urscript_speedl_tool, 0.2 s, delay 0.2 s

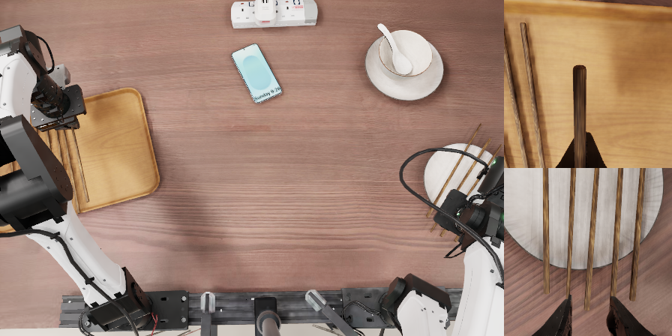R 382 784 150, 29 93 24, 81 -10 -58, 20. L -387 837 363, 2 100 -2, 95 -1 32, 2. Camera 889, -1 95 30, 100 1 0

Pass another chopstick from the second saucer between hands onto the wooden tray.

speedl(in_tool([-0.001, 0.007, 0.038, 0.01, 0.00, 0.02]), a=5) # right
rq_move(204) # right
speedl(in_tool([0.001, -0.002, 0.031, -0.01, 0.00, 0.01]), a=5) # left
rq_move(255) # left
